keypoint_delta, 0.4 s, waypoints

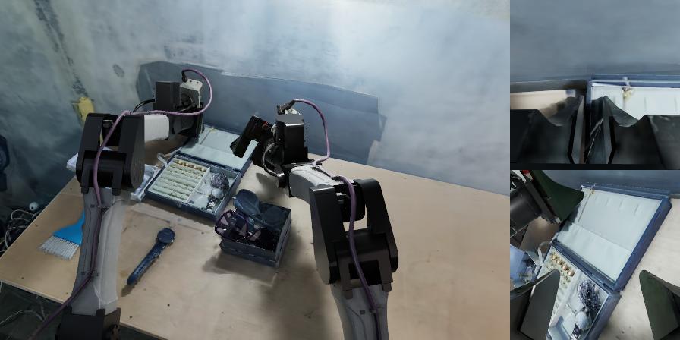R -16 624 667, -44 33 83, 77 61 17, 87. L -168 686 836, 33 50 80, 93 0 -37, 20. Camera 717, 0 72 69, 100 0 0

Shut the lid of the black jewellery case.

R501501499500499500500500501 L497501500488502504504502496
